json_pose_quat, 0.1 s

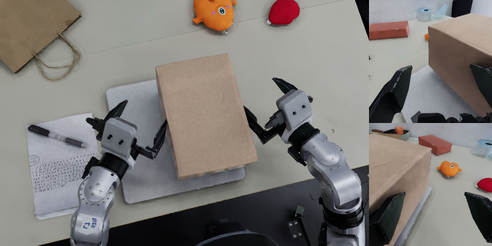R 325 -160 141, 88 36 -29, 38 -92 1, 80. L 338 64 147, 74 -61 -28, -63 -78 1, 81. Camera 141 34 822, 24 -6 -97, -24 -97 0
{"right": {"position": [0.325, -0.160, 0.141], "rotation": [0.111, -0.788, -0.161, -0.583], "gripper": 0.080}, "left": {"position": [0.338, 0.064, 0.147], "rotation": [0.204, 0.754, -0.265, 0.566], "gripper": 0.081}}

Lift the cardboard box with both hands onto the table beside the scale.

{"right": {"position": [0.324, -0.194, 0.145], "rotation": [0.128, -0.782, -0.164, -0.587], "gripper": 0.082}, "left": {"position": [0.333, 0.017, 0.146], "rotation": [0.215, 0.749, -0.279, 0.562], "gripper": 0.082}}
